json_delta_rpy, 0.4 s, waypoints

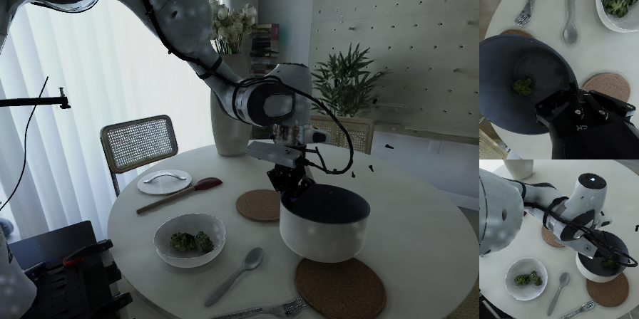R 628 -133 98, -3 -6 -100, -19 98 -5, 6. Camera 173 -576 487, 52 76 -39, 82 -57 -1

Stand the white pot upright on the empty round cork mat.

{"arm": {"position": {"x": -13.8, "y": -62.1, "z": -0.9}, "rotation": {"roll": 1.1, "pitch": -1.7, "yaw": -7.4}, "grip": 0.00}}
